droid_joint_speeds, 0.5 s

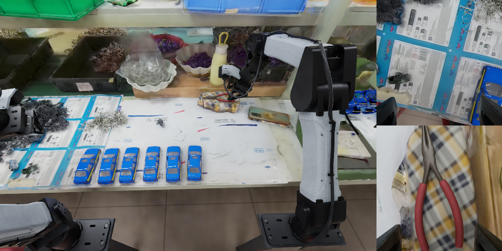R joints 6 133 118 -63 -24 -77, 491 -193 77, 14 41 -90, 99 -11 11, 65. L joints 35 72 62 -62 7 19, 227 446 160, 33 8 -94, 26 -97 0, 73. Camera -79 0 549, 64 -2 -77, -3 -100 0

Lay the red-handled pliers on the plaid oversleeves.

[-0.04, -0.57, -0.83, 0.18, 0.00, -0.04, 0.24, 0.00, 0.00, 0.00, 0.00, 0.00, 0.00, 0.25]
